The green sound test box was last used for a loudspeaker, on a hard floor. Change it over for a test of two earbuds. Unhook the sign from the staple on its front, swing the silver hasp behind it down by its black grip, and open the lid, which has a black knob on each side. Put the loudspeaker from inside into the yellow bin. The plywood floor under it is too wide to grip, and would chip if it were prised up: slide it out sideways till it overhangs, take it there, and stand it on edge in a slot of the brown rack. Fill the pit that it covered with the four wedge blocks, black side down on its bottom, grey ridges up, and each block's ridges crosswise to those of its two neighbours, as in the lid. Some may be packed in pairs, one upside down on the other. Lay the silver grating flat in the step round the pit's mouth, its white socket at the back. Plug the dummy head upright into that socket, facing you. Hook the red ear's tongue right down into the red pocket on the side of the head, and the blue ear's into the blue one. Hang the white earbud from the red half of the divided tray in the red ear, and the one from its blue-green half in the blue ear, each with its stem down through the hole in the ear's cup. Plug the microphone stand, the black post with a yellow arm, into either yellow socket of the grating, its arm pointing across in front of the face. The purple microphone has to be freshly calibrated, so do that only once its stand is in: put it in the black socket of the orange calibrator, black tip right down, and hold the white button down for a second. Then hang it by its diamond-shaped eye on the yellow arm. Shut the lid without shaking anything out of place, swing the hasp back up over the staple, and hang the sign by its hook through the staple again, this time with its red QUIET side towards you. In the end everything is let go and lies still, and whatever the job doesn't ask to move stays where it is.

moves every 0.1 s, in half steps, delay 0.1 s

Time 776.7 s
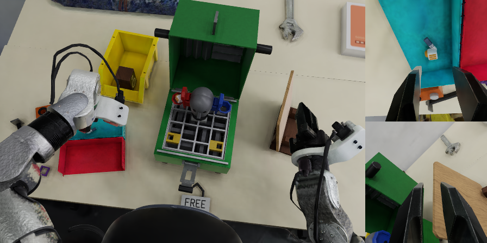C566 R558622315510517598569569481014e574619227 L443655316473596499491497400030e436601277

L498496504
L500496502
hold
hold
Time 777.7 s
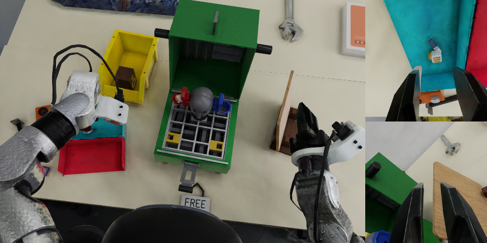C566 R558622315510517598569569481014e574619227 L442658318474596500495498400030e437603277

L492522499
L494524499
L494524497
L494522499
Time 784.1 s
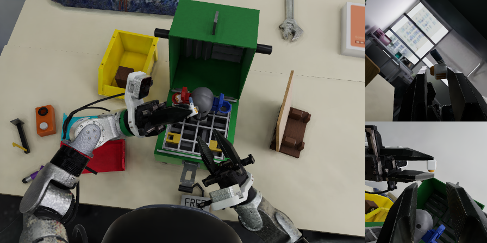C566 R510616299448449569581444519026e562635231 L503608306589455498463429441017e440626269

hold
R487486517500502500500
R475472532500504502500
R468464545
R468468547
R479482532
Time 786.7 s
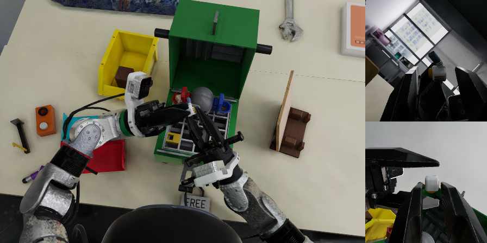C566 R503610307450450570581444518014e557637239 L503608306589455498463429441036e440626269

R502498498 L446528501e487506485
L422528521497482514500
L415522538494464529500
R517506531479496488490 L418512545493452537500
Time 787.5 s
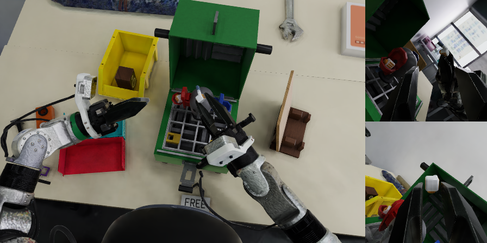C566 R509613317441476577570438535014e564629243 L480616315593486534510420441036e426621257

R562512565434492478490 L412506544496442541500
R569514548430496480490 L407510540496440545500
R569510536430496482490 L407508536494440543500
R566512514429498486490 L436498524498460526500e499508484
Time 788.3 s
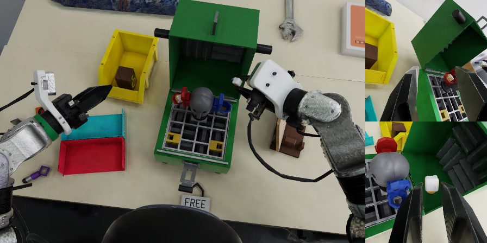C566 R527620326438552558552472581014e570604256 L462619324568517572559429461036e423622250

R482550459425500497490 L488502503e510514503
R481530472452500500490 L492502503e510514505
R497512488476504500490 L496502500
R508498499494504503490 L496504500
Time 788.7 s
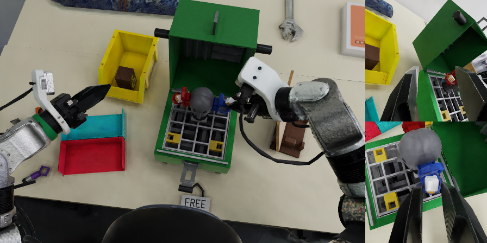C566 R524628319439571534549500587014e567600262 L461619324567517573560430462036e424624250

R507492505
R505488506
R505488508
R503488506
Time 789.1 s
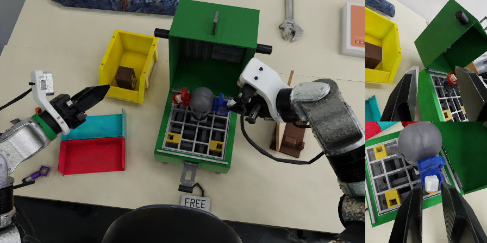C566 R525628319439572533550502587014e567600262 L460619324566518573560430462036e424624250

R500490504
R500492502
R500494502
hold
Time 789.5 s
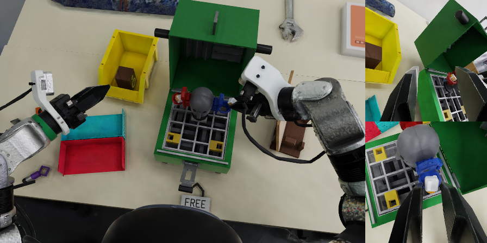C566 R525627319439571534551502586014e567600262 L460619324566518573560430462036e424624250

hold
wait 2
R498506500
R494512501498500502490
R492516501496500504490
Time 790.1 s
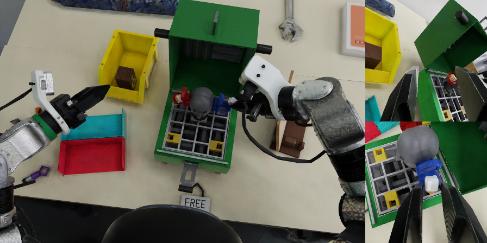C566 R525627319439571534551502586014e567600262 L460619324566518573560430462036e424624250

R492520501494500505490
R496516500
R498510498
R500508498
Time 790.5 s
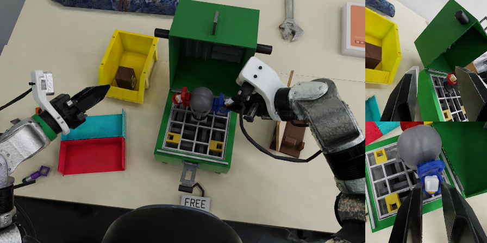C566 R523629320437570533551505586014e566601263 L460619324566518573560430462036e424624250

R500506498
R500506498
R500506498
R498506498
R498504498
hold
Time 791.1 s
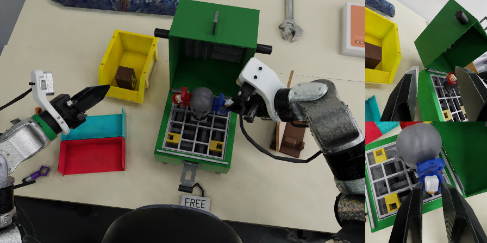C566 R524630320437570533551506586014e566601262 L460619324566518573560430462036e424624250

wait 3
R500506500
R500512502498500502490
R500510502
R502510504498502502490
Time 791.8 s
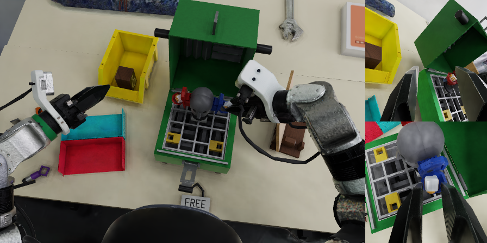C566 R523631319436570532550507586014e566602262 L460619324566518573560430462036e424624250

R504512504
R504510502
R502504502
hold
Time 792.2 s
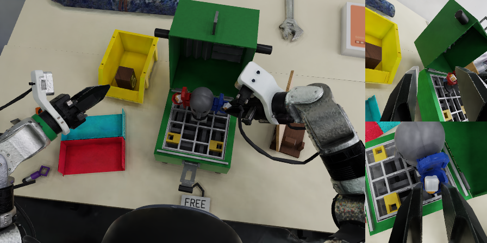C566 R523633319436570531551508586014e566603262 L460619324566518573560430462036e424624250

R502498504
hold
hold
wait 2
R500498500500500502514 L487516491512508521489
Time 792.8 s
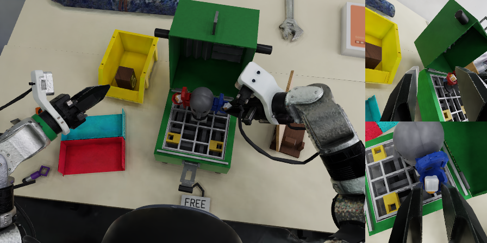C566 R523633319436570531551509586014e566603262 L460619324566518573560430462036e424624250

R500498500500500500514 L476530482526516544489
R500498500500500500510 L466542477534524561493
L466540477536530563500
R521476490 L464544475534532563500
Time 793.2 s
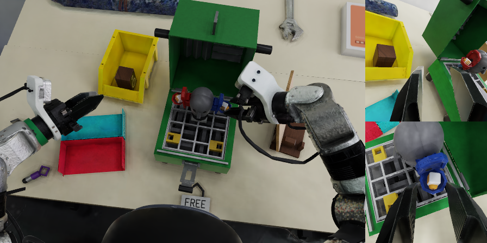C566 R523633320435570531551508586026e566603262 L456624321569524568570452447025e421621247

R538452481 L460546473532534563500
R546456470507502507500 L457544472532536563500
R535472461512502517500 L457542472530536564500
R530482457516502523500 L455542470528538564500
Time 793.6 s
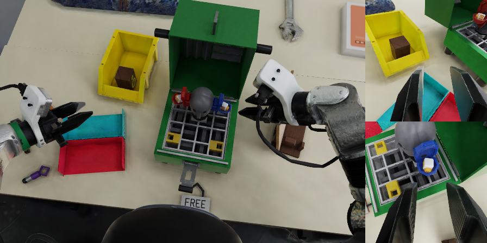C566 R530628317437570533553507585026e569600259 L450630317571536561568485429025e419617244

R527476461520504524500 L455542468528540564500
R522476472520504522500 L453542466526540564500
R514476479520506518500 L451542466524540564500
R513478483519508514500 L449538466522542564500
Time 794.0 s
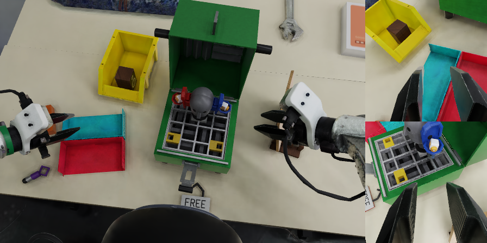C566 R537628309431560540555509583026e576602246 L443637311568552552549520415025e418615242

R517482482517508513500 L449538466518542565500
R517482482517508513500 L447538465516544565500
R519482482517508513500 L447536467514544565500
R521484482517510513500 L445534467512544565500
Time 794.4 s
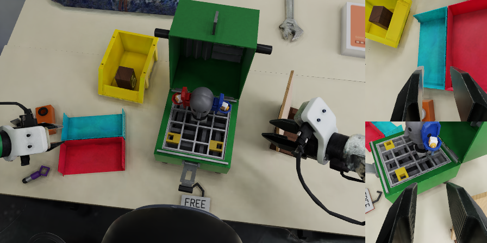C566 R541628305429551549560507580026e578602236 L433644305555572542509545411025e417612243

R521482484519510512500 L445532467510544563500
R521482484519510510500 L441528469508546564500
R523482484517512509500 L439524471506546564500
R523484486517514509500 L435522474500546564500
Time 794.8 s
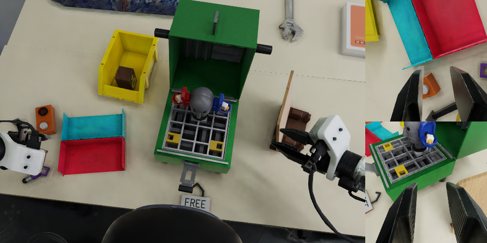C566 R545628301430543557565504576026e579602227 L424648301536586536467547418025e416609244

R525486484515514509500 L435522474497546562500
R534488477517520511500 L442520481495536553500
R545492468519524510500 L450520484492528543500
R569490444525542512500 L457516492493522537500
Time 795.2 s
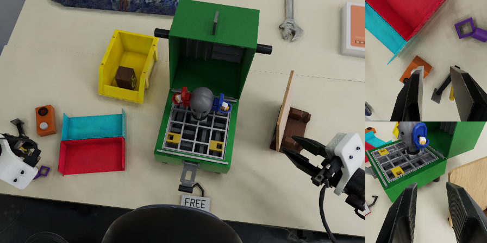C566 R551627297434533568573504569026e577606218 L415651299514594531434532432025e416606247

R586486424531554511500 L455516492493520537500
R559484445522538504500 L456518502495518537500
R522480480514514497500 L459520514497518536500
R502492496 L460522520497516536500
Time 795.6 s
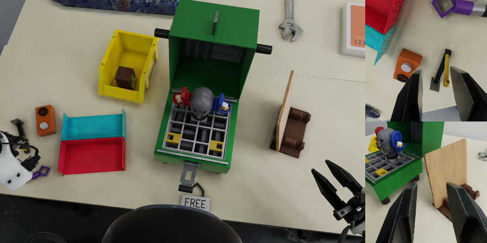C566 R563626287452518586588502548026e570611202 L409652301498595531421517442025e417606250

R501502494 L457524518495514539500
R499504494 L468518505494508527500
R499504494 L480512496495504514500
R500502496 L489506493497500506500
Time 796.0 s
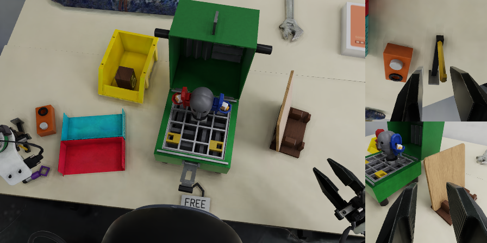C566 R563625287453517586588500548026e570611202 L404655304485594531414504448025e419607253

L491504493
L491504493
L493504495
L494502497
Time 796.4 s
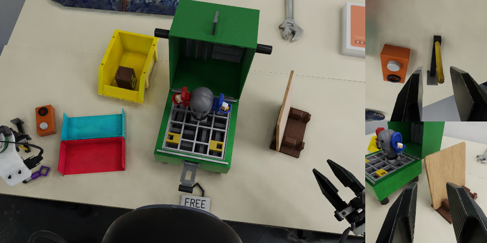C566 R563625287453518586588500548026e570611201 L404655304484594531414502449025e419607253

L496500496
hold
hold
hold
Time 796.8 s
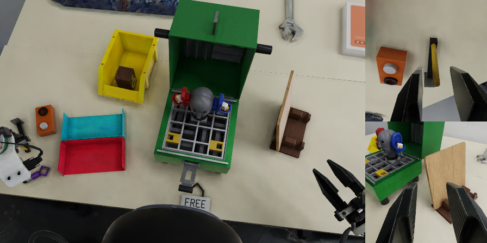C566 R563625287453518586588500548026e570611201 L403656303482594529414500448025e419607253

hold
L497522510500498500500
L493548517498496500500
L487560515496494502500
L482558506496496504500
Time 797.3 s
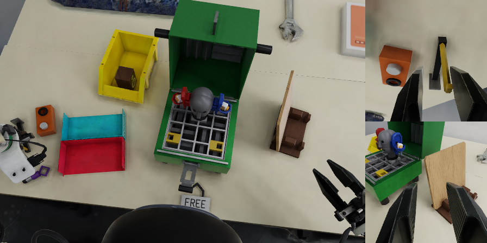C566 R563625287453518586588500548026e570611201 L404659307484594531415502448025e420608256

L484544501
L488532501
L494518501
L498510498
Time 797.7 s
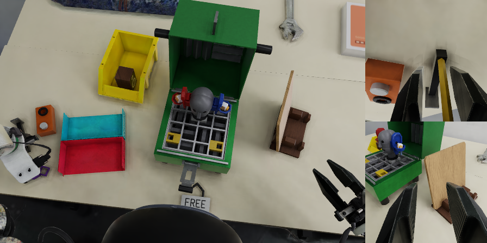C566 R563625287453518586588500548026e570611201 L402666308482594530416501446025e422611258

L500506498
L502506500
L502506498
L502504498
hold
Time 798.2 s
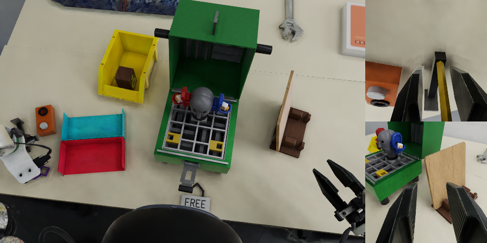C566 R563625287453518586588500548026e570611201 L401667307482594530416501446025e422611259

hold
L500502500498500500475
L500502500498500500475
L500502498498500500489
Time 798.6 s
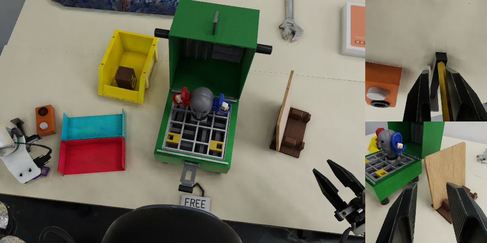C566 R563625287453518586588500548026e570611201 L401667308482594529416500446011e422611259

L500502498500500500491
L500502498500500500491
L500500498500500500491
hold
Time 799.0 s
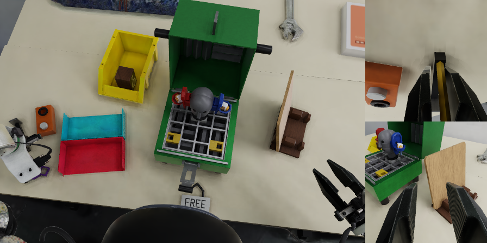C566 R563625287453518586588500548026e570611201 L401667308482594530415500447010e422611259

hold
hold
hold
L504474500
L508446501500500496491
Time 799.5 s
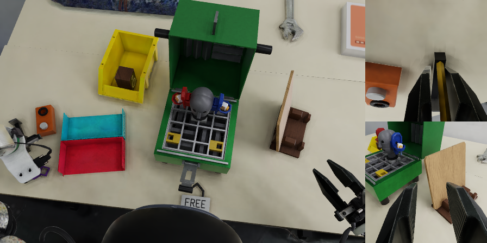C566 R563625287453518586588500548026e570611201 L401667307481594529416499446010e422611259

L533440515505500488491
L554450525509498483491
L569462528510498479491
L573462532512498477491
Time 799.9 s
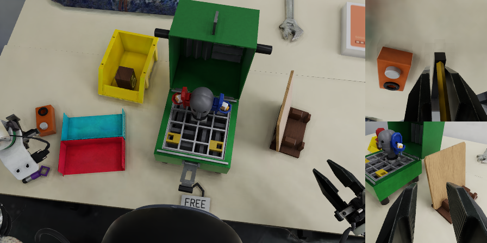C566 R563625287453518586588500548026e570611201 L405659308484595528417502445010e421609258

L571460528510496475491
L571460526510494475491
L573458526508494475491
L575456526510494473491
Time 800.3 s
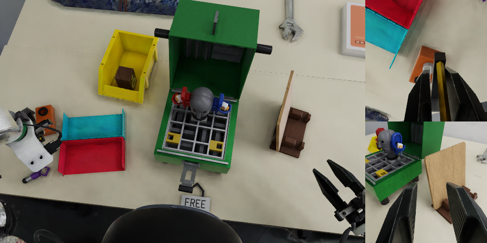C566 R563625287453518586588500548026e570611201 L415655310493595529419512443010e422610259

L598446519503490464491
L622436515498486452491
L641430506489484443491
L642430497483484441491
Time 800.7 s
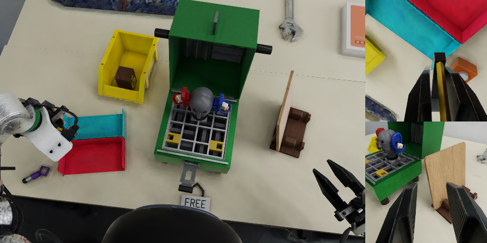C566 R563625287453518586588500548026e570611201 L433647313512595529428528437010e423612260

L641430486475484440491
L639430480469486441491e508480519
L638432472463486443491
L636432468459488443491
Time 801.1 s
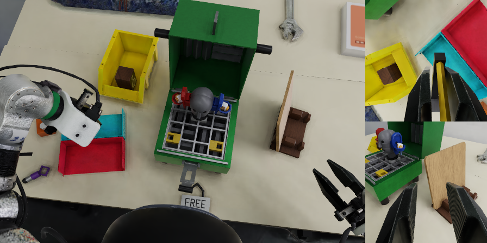C566 R563625287453518586588500548026e570611201 L456635310541590517446538425010e426612264

L634434466455488446491
L631434464451490446491
L633442464447492450491e533490537
L634448466448492452491e537492537
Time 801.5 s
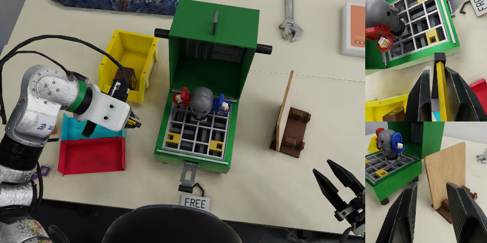C566 R563625287453518586588500548026e570611201 L479625305567574497463530412010e431612269

L636468470446492457491
L640482476448492458491
L638496492457488464491
L635504506461482469491
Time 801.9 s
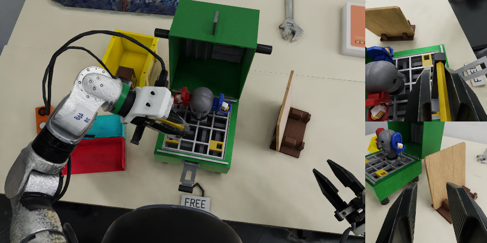C566 R563625287453518586588500548026e570611201 L504621300584550480473509404010e440615275

L591516512476484482491
L551522512489488491491
L519512508500494496491
L512498503
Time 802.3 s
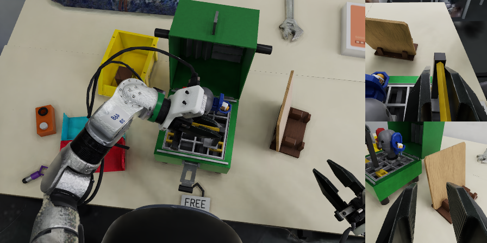C566 R563625287453518586588500548026e570611201 L518626301590539481481495402010e449621277

L508488501
L508488501
L508488501
L508488499
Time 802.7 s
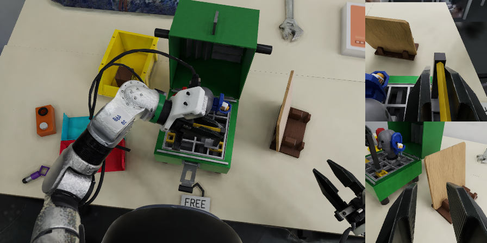C566 R563625287453518586588500548026e570611201 L518626301590538481482495402010e450621277

L506488499
L504492500
L502494500
L502496500
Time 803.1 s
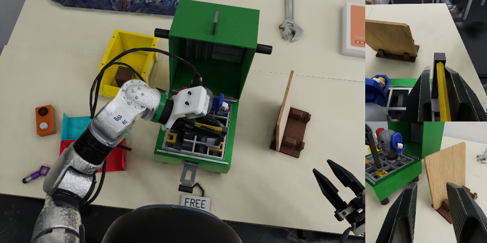C566 R563625287453518586588500548026e570611201 L519625301591538481481497402010e450621277

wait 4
L500502502497498490491
L502504502496498482491
L502504502497498484491
L500500502497498492491
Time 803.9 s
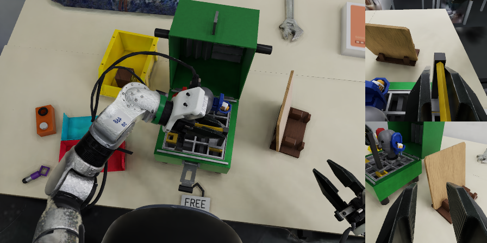C566 R563625287453518586588500548026e570611201 L520625301592534481481497402010e450623276

hold
hold
L498504498
L498504498
hold
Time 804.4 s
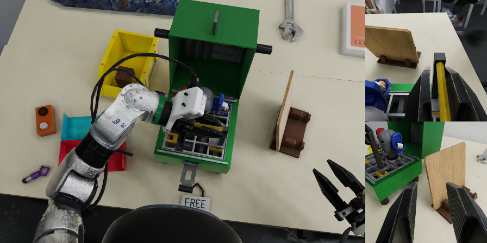C566 R563625287453518586588500548026e570611201 L520625301594530482482497402010e450624275

hold
hold
L500508500
L500512500
L500512500
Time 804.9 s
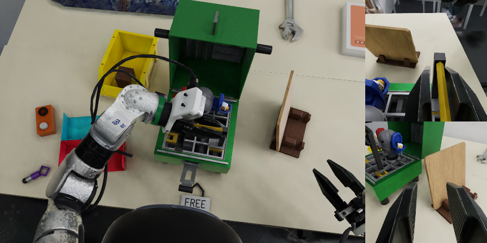C566 R563625287453518586588500548026e570611201 L520626301594530482482497402010e450624275

L502514498
L502518498
L502518498
L502514498
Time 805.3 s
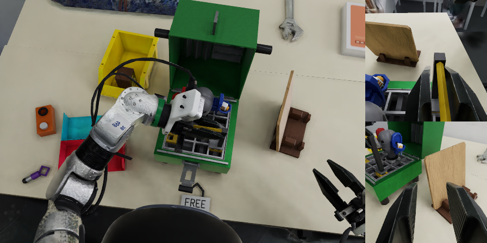C566 R563625287453518586588500548026e570611201 L519627301594529483483497402010e450625274

L502508498
L502506498
L502504498
L502504496
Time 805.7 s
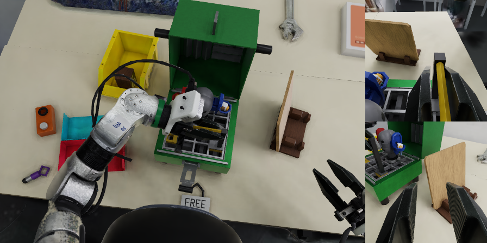C566 R563625287453518586588500548026e570611201 L519628301594529483483497402010e450625274

L502504498
L502502498
hold
hold
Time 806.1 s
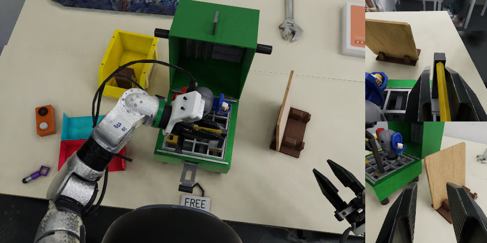C566 R563625287453518586588500548026e570611201 L520629301594530482483497402010e450625274

hold
L500502498502500500519
L500502498502500500519
L500500500502500500514
L500496502
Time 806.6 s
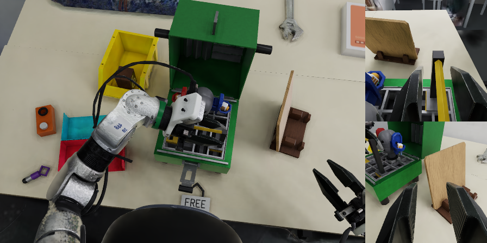C566 R563625287453518586588500548026e570611201 L520629300594530482482497402026e450626274

hold
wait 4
L470484507
L441472511
L407464514497498506500
